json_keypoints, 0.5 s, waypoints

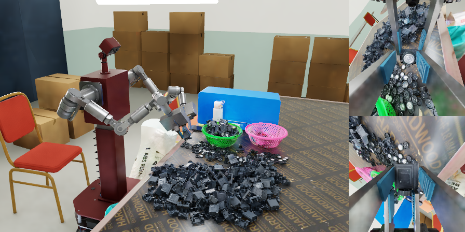R 525 -18 134, 45 34 -83, -87 -3 -49, 40. L 521 18 153, 37 -75 -56, -87 -6 -49, 35. Camera 1034 -1616 863, -32 88 -34, 94 34 0
{"right": {"points": [470.7, -58.5, 232.8, 550.8, -16.7, 148.4, 498.7, -18.7, 119.1]}, "left": {"points": [477.0, 107.7, 220.1, 497.2, 16.4, 140.2, 544.7, 19.8, 166.8]}}

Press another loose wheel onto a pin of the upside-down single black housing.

{"right": {"points": [472.1, -61.3, 232.6, 535.1, -18.4, 139.4, 517.7, -19.0, 129.5]}, "left": {"points": [469.3, 126.2, 227.5, 487.2, 37.1, 144.7, 535.5, 40.7, 168.9]}}
